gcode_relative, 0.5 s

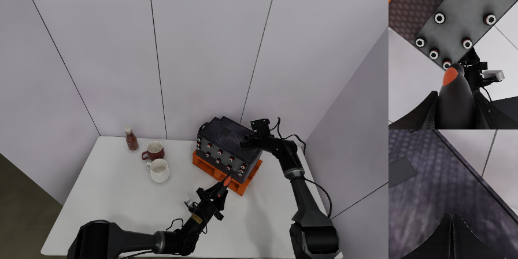R 492 -209 265, 71 30 -64, 39 -92 -1, 0. L 263 -91 235, 82 -57 7, 34 58 74, 32. Camera -66 8 901, 68 2 -74, 6 -100 3

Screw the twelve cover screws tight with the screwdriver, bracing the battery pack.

T2 G91 G1 X1.9 Y-14.0 Z3.1 A-5.6 B4.8 C0.3 S0.0
